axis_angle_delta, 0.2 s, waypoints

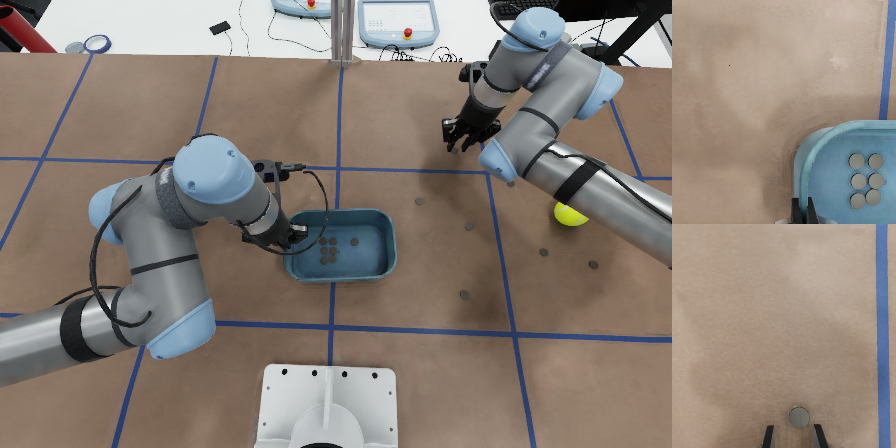R 661 -321 30, 0 -1 -100, -1 -100 1, 35. L 372 99 68, 1 -11 -99, 7 -99 11, 7. Camera 199 -14 647, 36 1 -93, 3 -100 0

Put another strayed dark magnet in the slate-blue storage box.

right position: 0.2 -0.4 -0.2; rotation: -0.64 0.35 -0.68 0.1; gripper: 3.5
left position: 0.0 0.0 0.0; gripper: 0.0
